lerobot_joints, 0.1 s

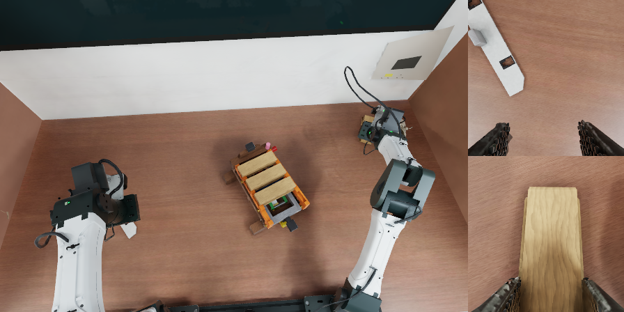R joints -26 152 121 -15 -2 -1, 598 -538 25, 64 -28 -72, -40 -91 0, 38. L joints 17 80 67 -62 1 6, 277 330 182, 26 5 -96, 18 -98 0, 48. Camera 57 43 865, 48 -3 -88, -7 -100 -1
{"right_j1.pos": -25.9, "right_j2.pos": 151.7, "right_j3.pos": 120.5, "right_j4.pos": -14.7, "right_j5.pos": -2.4, "right_j6.pos": -0.9, "right_grip.pos": 41, "left_j1.pos": 16.9, "left_j2.pos": 80.3, "left_j3.pos": 66.8, "left_j4.pos": -62.0, "left_j5.pos": 1.4, "left_j6.pos": 6.1, "left_grip.pos": 52}

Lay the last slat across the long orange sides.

{"right_j1.pos": -24.4, "right_j2.pos": 147.0, "right_j3.pos": 123.9, "right_j4.pos": -24.0, "right_j5.pos": -1.6, "right_j6.pos": -0.2, "right_grip.pos": 0, "left_j1.pos": 16.9, "left_j2.pos": 80.3, "left_j3.pos": 66.8, "left_j4.pos": -62.0, "left_j5.pos": 1.4, "left_j6.pos": 6.1, "left_grip.pos": 52}
